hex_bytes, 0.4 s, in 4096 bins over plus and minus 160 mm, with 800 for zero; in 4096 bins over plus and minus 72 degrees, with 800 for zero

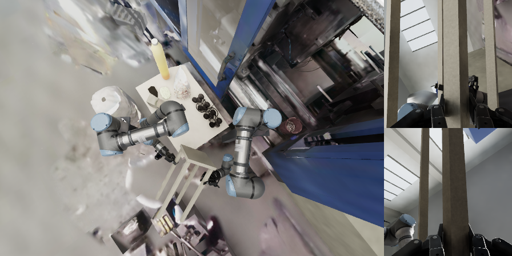R 83 1215 -207, -75 -62 -22, 62 -57 -54, 34. L -133 1304 -73, 73 -6 -68, 28 94 22, 36. Camera 2188, 0 99 17, 100 0 0

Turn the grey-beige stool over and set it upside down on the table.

5E28BA87F82970489FFFF6B272F7EF8967F76FEFFF
